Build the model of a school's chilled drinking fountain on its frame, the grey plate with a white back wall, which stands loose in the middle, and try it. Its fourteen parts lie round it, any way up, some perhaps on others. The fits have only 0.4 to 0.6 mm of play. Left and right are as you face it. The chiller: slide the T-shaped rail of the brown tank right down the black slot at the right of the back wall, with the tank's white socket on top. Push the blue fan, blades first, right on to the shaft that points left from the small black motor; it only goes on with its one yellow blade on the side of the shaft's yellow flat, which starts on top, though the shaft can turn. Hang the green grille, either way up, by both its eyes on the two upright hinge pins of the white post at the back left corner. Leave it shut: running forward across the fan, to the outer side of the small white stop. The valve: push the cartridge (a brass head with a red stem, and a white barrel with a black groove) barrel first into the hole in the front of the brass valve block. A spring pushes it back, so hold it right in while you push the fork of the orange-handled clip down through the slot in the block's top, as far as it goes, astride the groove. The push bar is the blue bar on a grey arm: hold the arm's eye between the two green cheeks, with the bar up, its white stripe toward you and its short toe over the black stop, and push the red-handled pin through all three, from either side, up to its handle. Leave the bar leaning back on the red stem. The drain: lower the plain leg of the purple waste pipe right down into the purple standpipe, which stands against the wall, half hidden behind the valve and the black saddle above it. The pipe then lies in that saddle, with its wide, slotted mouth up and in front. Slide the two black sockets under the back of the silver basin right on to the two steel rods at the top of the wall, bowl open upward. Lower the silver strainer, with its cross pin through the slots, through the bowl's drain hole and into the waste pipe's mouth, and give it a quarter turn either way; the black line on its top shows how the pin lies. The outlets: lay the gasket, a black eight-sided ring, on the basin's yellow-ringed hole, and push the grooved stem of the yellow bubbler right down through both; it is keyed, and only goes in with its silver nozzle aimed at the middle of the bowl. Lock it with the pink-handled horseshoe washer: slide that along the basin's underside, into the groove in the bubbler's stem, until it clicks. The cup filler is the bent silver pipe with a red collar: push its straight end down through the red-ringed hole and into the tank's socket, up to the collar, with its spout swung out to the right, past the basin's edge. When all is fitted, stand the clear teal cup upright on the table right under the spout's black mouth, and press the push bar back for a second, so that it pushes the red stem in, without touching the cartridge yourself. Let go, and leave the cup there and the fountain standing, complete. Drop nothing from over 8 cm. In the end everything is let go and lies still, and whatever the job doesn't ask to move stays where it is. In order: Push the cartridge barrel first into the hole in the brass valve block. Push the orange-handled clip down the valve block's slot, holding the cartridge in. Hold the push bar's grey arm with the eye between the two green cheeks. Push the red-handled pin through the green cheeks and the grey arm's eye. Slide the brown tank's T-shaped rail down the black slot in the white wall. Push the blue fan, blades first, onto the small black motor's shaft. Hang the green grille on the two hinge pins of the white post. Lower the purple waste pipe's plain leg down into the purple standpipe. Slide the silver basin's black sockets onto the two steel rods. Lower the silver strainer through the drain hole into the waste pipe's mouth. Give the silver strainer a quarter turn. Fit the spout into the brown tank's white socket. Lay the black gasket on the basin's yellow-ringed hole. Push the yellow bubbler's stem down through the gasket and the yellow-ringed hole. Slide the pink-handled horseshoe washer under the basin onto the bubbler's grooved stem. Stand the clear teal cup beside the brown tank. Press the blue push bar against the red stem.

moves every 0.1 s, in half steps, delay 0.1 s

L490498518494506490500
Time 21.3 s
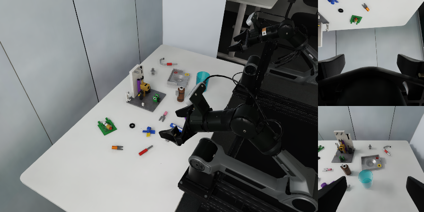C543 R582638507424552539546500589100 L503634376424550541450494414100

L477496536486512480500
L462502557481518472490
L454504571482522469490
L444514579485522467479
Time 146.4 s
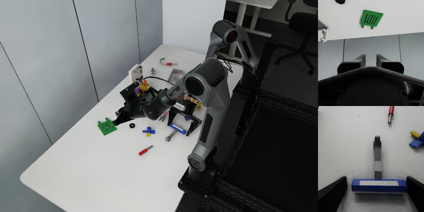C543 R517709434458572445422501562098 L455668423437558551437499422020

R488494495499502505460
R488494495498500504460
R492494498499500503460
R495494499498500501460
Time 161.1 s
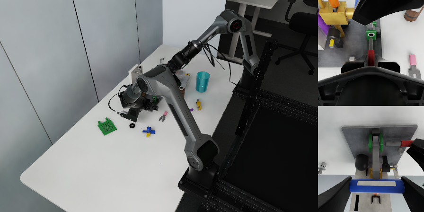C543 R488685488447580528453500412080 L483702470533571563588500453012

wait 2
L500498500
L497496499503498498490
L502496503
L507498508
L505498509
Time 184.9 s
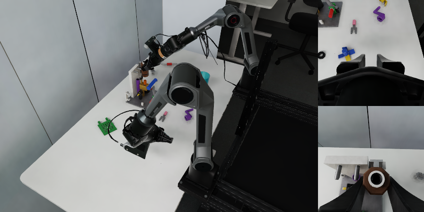C543 R478672508438573529544502590036 L496681408533569564588502453022

R493482504
R494480501
R495476499
R496474500
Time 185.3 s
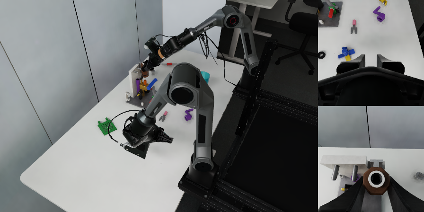C543 R478673509438573530544501590036 L496681408533569564588502453022

R496474500
R496476500
R496476500
R496478500
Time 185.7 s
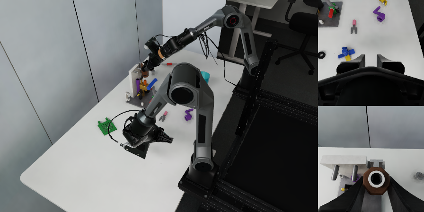C543 R478673509438573530545501590036 L496681408533569564588502453022

R496480500
R496480500
R495484499
R493490500
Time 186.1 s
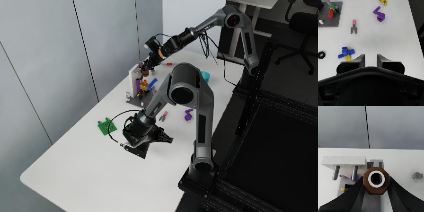C543 R478672509438572531545500589036 L496681408533569564588502453022

R490492494
R489492493
R490492494
R492494493
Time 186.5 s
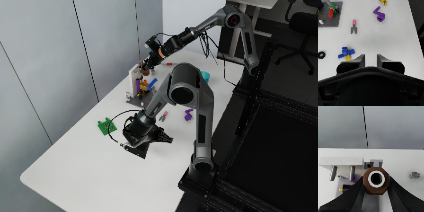C543 R478671510439572532546499589036 L496681408533569564588502453022

R494496494
R496498498
hold
hold
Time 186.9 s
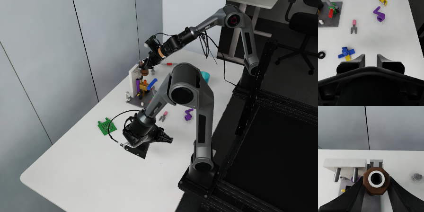C543 R477670509438572531545501589036 L496681408533569564588502453022

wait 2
R500504500
R500506500
R500508500
R500512500
R500512500
R503512501
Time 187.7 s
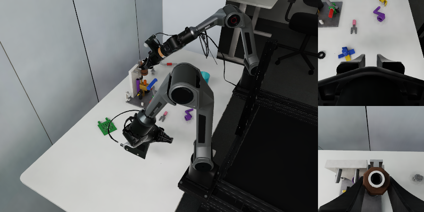C543 R477670509437571531545501589036 L496681408533569564588502453022

R503512501
R503512501
R503514501
R504516502
R505514501
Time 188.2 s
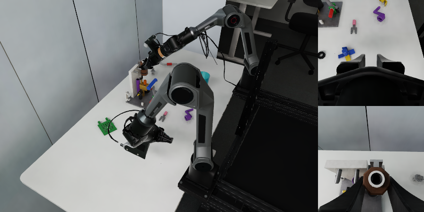C543 R477670509437571531545501589036 L496681408533569564588502453022

R507510500
R506510499
R505510497
R504508495
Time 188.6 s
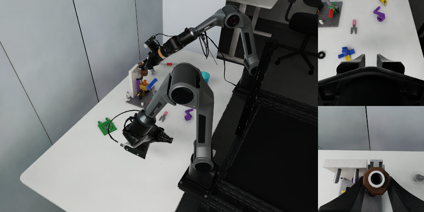C543 R477671509437571531545501589036 L496681408533569564588502453022

R504508495
R503510498
R502510499
R502508499
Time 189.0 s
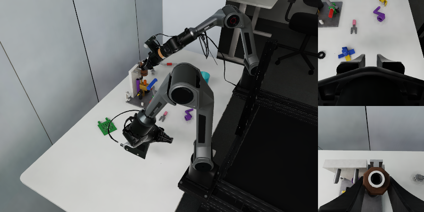C543 R477671509437571531545502589036 L496681408533569564588502453022

R501506502
R501504502
R500504504
R502504503
R501504502
R504504502
R504504502
R505504501
R505506501
R504506500
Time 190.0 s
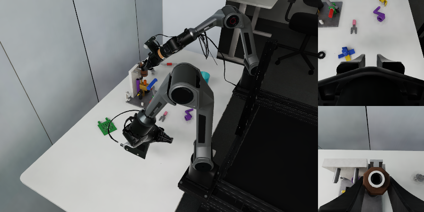C543 R477672509437571531545501589036 L496681408533569564588502453022

R506506499
R504510500
R504516500
R503514498
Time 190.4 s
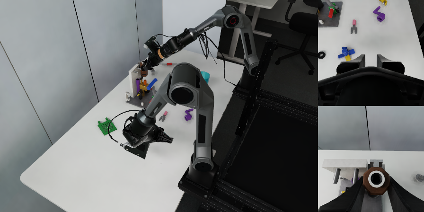C543 R477672509437571531545501589036 L496681408533569564588502453022

R506514499
R506512499
R506512499
R506514499
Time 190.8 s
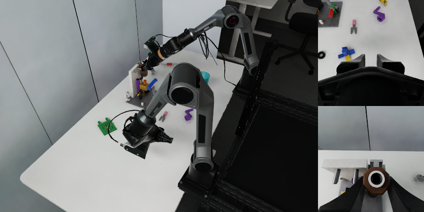C543 R476672509436571531545502589036 L496681408533569564588502453022

R506514499
R506512499
R504512500
R504512500
R504510500
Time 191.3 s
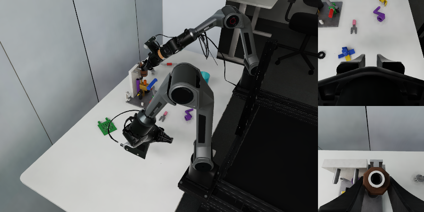C543 R477672509436570531545502589036 L496681408533569564588502453022

R504510500
R504510500
R504508500
R503508498
R503508498
R504508500
R503508501
R503506501
R503506501
R503506501
R503506501
R503506501
R503506501
R502504499
R502504499
R502504499
R503504501
R503504501
R503504501
R503504501
R503504501
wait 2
R500488500498500501490
R497474499
R500468496
R500462493501498502490
R494454494501498506490
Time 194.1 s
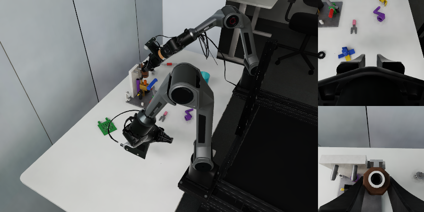C543 R478673509438573530544501590036 L496681408533569564588502453022

R493454495501500506490
R492458498500502507490
R491464501501502509490
R490466503501502509490
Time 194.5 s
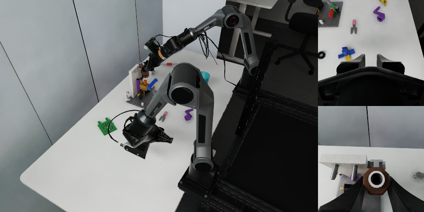C543 R478673509439573529544501590036 L496681408533569564588502453022

R491470505501502509490
R491470505502502508490
R491468505502502508490
R491468505502502508490
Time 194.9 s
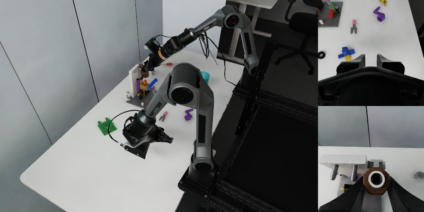C543 R478673509439573529544502590036 L496681408533569564588502453022

R491468505502502508490
R491468505502502508490
R490468503501502506490
R492468502501502506490
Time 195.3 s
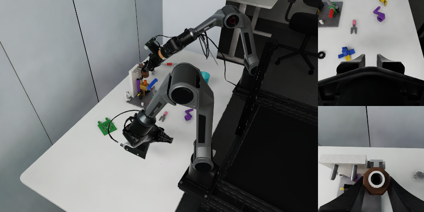C543 R478674509438573529544501590036 L496681408533569564588502453022

R493470504501502506490
R492472502501502506490
R493474504
R493476504
R492482502
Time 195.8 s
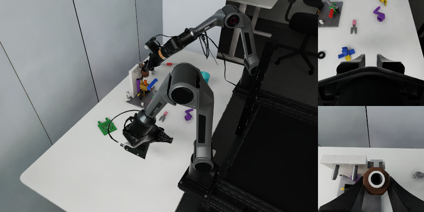C543 R478672509438573530545501589036 L496681408533569564588502453022

R491488501
R492494498
R494496497
R495498496
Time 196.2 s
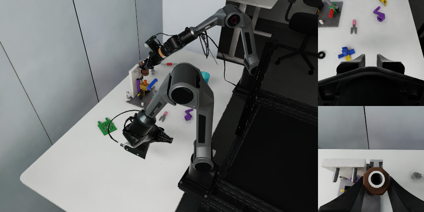C543 R478671509438572532546501589036 L496681408533569564588502453022

R496498498
R496498498
hold
hold
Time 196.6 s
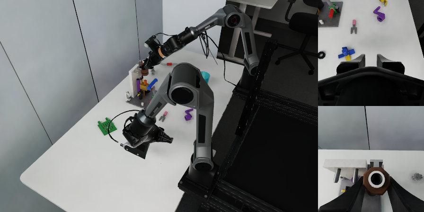C543 R478670509438572531545501589036 L496681408533569564588502453022

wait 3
R500506500
R502510499
R502510499
R504512500
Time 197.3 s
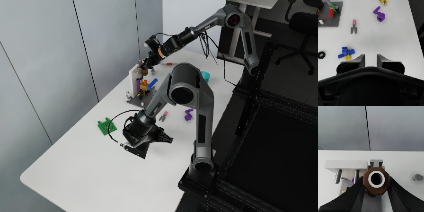C543 R477670509437571531545502589036 L496681408533569564588502453022

R504512500
R503510498
R504512500
R504514500
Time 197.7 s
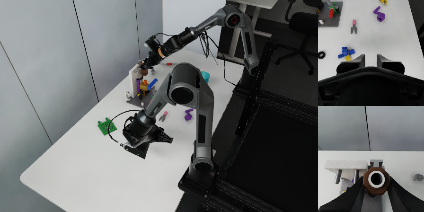C543 R477670509437571531546502589036 L496681408533569564588502453022

R504514500
R507512500
R505512497
R506512494
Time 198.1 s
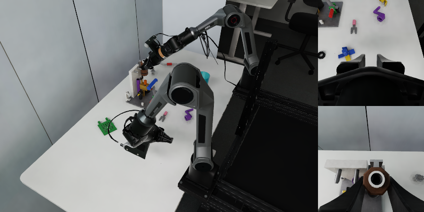C543 R477671509436571531545502589036 L496681408533569564588502453022

R504510495
R503512494
R502512496
R501512497
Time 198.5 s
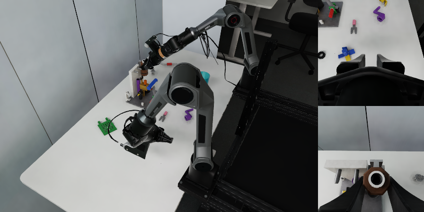C543 R477671509436571531545502589036 L496681408533569564588502453022

R500512500
R498510501
R498506501
R498504501
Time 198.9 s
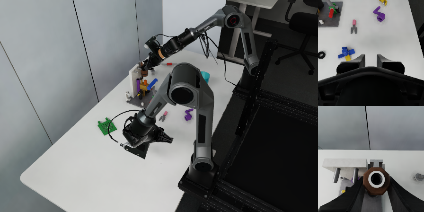C543 R477672509437571531545502589036 L496681408533569564588502453022

R499504503
R502504503
R504504502
R504506502
R505506501
R506506499
R505506497
R504506495
R502510496
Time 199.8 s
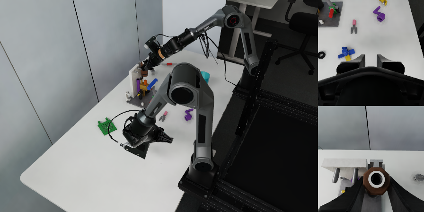C543 R477672509437571531545502589036 L496681408533569564588502453022

R503514498
R502514499
R503512498
R502512496
